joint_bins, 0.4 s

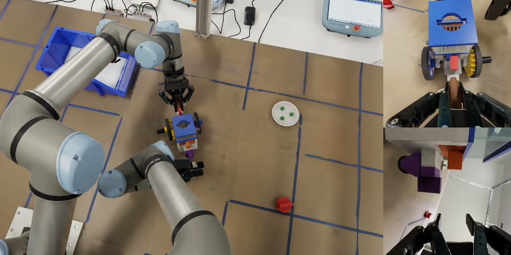R joints 136 -53 98 -56 -156 64, 385 -125 129, 38 -92 -7, 31 5 95, 54. L joints -103 -143 -54 -103 72 150, 608 6 65, -54 -21 -82, -37 93 1, 23. Camera 256 -122 972, 30 7 -95, 22 -98 0

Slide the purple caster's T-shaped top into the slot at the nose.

121 109 143 98 129 102 158 127 133 121 137 131 124 1
